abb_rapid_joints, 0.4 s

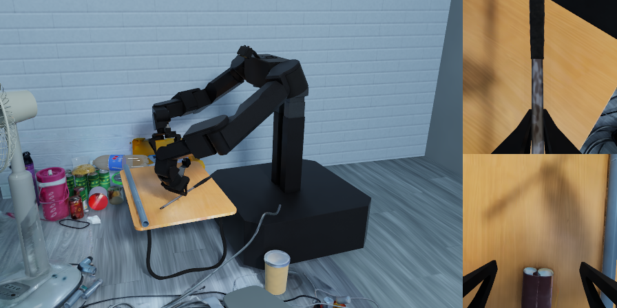R joints -42 41 49 -82 -53 64 64, 519 -187 145, -2 40 -92, 100 4 0, 93. L joints 64 -23 -95 64 -33 -65 51, 514 115 74, -46 -36 -81, -61 80 -1, 12. Torso joints 279. Base. Camera 841 1598 790, -32 -88 -34, -94 34 0
T_ROB_R: MoveAbsJ [-41.9,40.5,49.5,-81.5,-53.2,64.0,64.1], vmax, fine, tool0;
T_ROB_R: g_MoveTo 93.2;
T_ROB_L: MoveAbsJ [64.3,-22.8,-94.7,64.3,-32.7,-65.3,50.9], vmax, fine, tool0;
T_ROB_L: g_MoveTo 11.7;
Set_torso [279.4];
Set_base [0.0,0.0,0.0];

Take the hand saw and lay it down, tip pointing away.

T_ROB_R: MoveAbsJ [-41.9,44.1,48.0,-78.6,-50.9,70.1,60.8], vmax, fine, tool0;
T_ROB_R: g_MoveTo 94.2;
T_ROB_L: MoveAbsJ [68.6,-19.8,-107.7,63.8,-43.6,-53.0,64.8], vmax, fine, tool0;
T_ROB_L: g_MoveTo 0.0;
